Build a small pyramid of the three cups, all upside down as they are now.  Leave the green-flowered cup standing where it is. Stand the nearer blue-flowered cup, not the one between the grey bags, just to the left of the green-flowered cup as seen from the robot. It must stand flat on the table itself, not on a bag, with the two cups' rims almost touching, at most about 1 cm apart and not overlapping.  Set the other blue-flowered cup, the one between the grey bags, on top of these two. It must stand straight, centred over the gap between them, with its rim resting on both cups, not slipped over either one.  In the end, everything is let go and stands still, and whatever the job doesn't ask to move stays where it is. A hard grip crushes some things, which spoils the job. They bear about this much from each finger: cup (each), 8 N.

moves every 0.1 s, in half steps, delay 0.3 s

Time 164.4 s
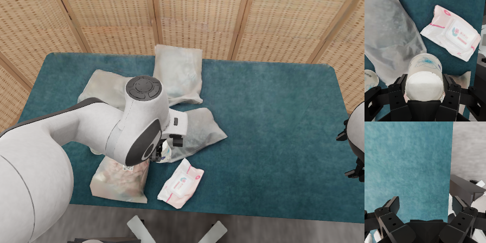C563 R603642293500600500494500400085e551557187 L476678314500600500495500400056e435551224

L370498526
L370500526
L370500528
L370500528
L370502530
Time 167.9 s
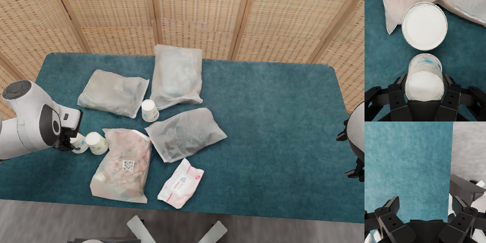C563 R603642293500600500494500400085e551557187 L400705329500600501494501400056e422556256

hold
L500500500500500500520
L502500500500500500520
L502484500500500500517
L500470500500500500509
L502438500
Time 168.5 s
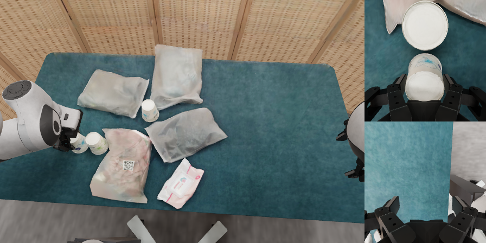C563 R603642293500600500494500400085e551557187 L400705329500600501494501400067e422555255

L504418498
L523422506
L541438515
L575472535
L594486545
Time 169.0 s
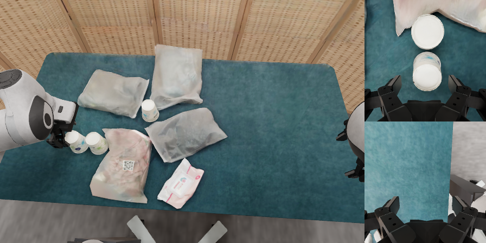C563 R603642293500600500494500400085e551557187 L401690330501600502494502400076e424553247

L610496552
L614498556
L615498560
L613498560
L611500558
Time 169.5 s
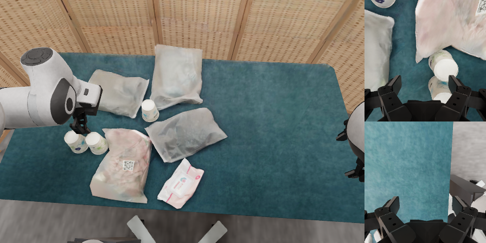C563 R603642293500600500494500400085e551557187 L427685342500600501494501400076e428553247

L610502556
L596512551
L584520546
L559530534
L544532525
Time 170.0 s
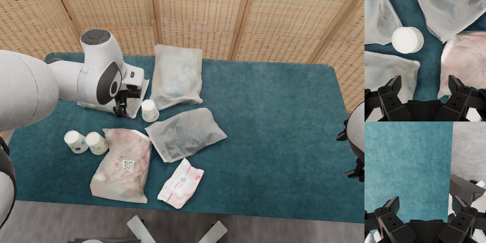C563 R603642293500600500494500400085e551557187 L457686357501600501494501400076e434558260

L525524516
L515518511
L504506506
hold
hold
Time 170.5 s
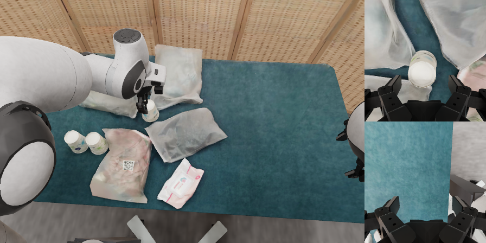C563 R603642293500600500494500400085e551557187 L468693363501600500494501400076e438563270

hold
L496510500
L498522502
L498536504
L498540506
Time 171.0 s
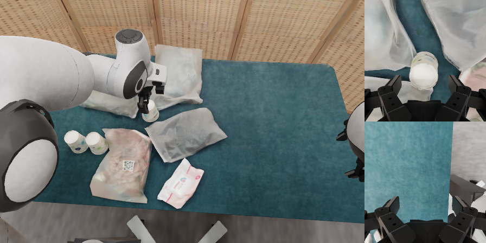C563 R603642293500600500494500400085e551557187 L468694363500600501494501400076e438564271

L498528506
L500516504
L500504502
hold
hold
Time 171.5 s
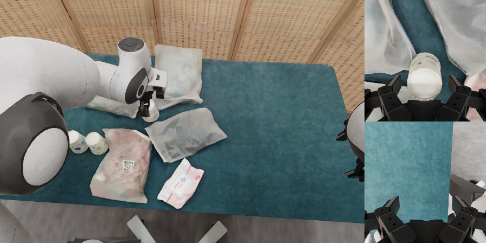C563 R603642293500600500494500400085e551557187 L468702364501600501494501400076e439567275

hold
hold
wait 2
L500502500498500500480
L500504500498500500480
L500506500498500500483
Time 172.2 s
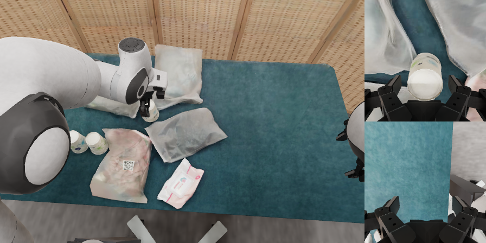C563 R603642293500600500494500400085e551557187 L468702364500600501494501400076e439567276

L500504500500500500492
L500504500
L500504500
L500506498
L500506500
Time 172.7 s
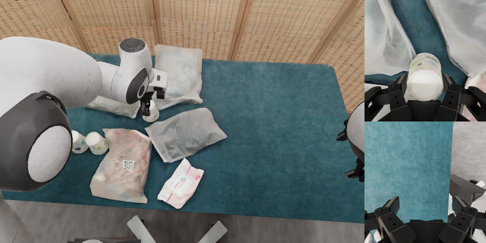C563 R603642293500600500494500400085e551557187 L468703364500600500494500400056e439568276

L500506500
L500506500
L500508498
L500508498
L500500500
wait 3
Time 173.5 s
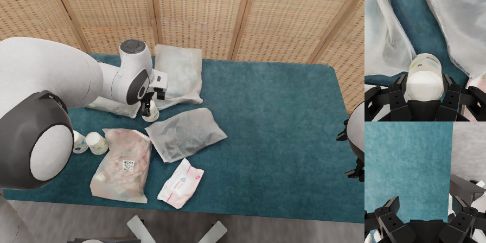C563 R603642293500600500494500400085e551557187 L468703364500600500494500400056e439567276

L500488500
L500476500
L500458498
L500450496
L502462496
L502476496
L502494496
L502498496
hold
